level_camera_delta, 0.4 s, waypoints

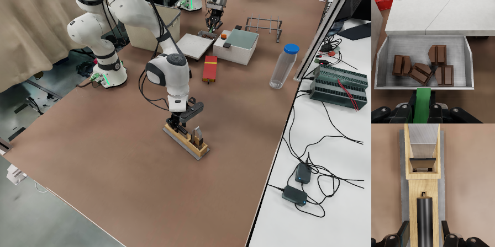R -50 776 543, -2 99 -14, -71 -11 -70, 45. L 161 809 1422, -30 79 -54, -87 0 49, 19. Camera 851, -3 81 59, 100 3 0

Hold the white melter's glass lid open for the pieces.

R510439542505474484501 L500500500500500500481
